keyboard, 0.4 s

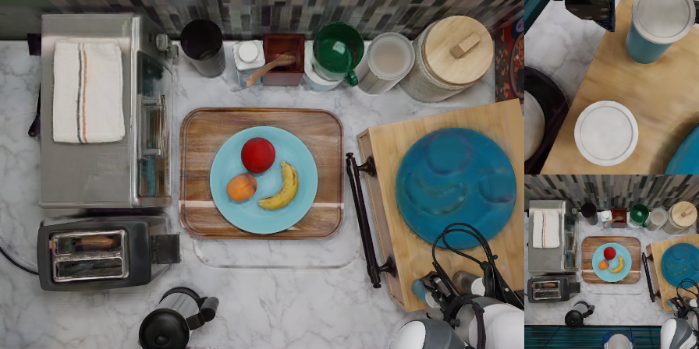R 330 878 -196, 0 100 0, -58 0 82, 65. Camera 1082, 0 100 4, 100 0 0

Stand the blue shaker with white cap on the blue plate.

> f8 x40
